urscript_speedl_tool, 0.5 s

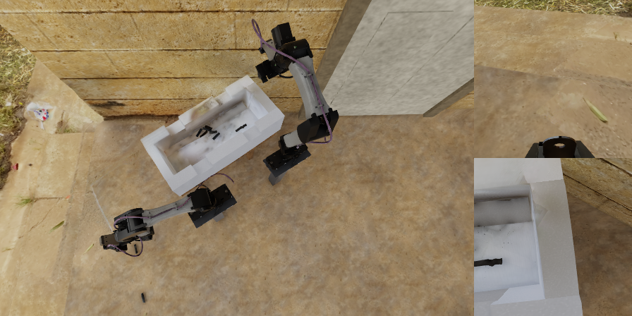R 131 836 654, -22 89 39, 87 -1 50, 87. L -646 1325 -12, -88 32 -34, -33 9 94, 11. Camera 1585, 0 95 32, 100 0 0

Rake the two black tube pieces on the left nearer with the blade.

speedl(in_tool([0.000, 0.000, 0.000, 0.00, 0.00, 0.00]), a=5) # right
rq_move(6) # right
speedl(in_tool([-0.007, -0.001, -0.008, -0.01, -0.03, 0.00]), a=5) # left
rq_move(255) # left
